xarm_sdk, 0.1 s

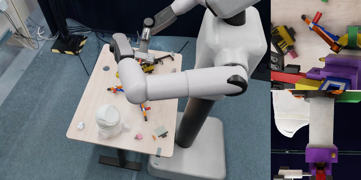R 354 -149 233, 3 96 -27, -100 4 0, 14. L 418 -107 240, 1 -40 -92, 1 92 -40, 12. Camera 214 696 1121, 11 -59 -80, -98 -19 0
right.set_servo_cartesian([354.3, -149.2, 233.3, -179.1, 74.3, -91.1])
right.set_gripper_position(167)
left.set_servo_cartesian([418.0, -107.3, 240.4, -156.6, 0.8, 179.9])
left.set_gripper_position(146)

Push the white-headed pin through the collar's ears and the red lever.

right.set_servo_cartesian([353.5, -150.4, 233.3, -179.1, 74.3, -91.0])
right.set_gripper_position(0)
left.set_servo_cartesian([415.4, -107.1, 240.3, -156.6, 0.8, 179.9])
left.set_gripper_position(0)
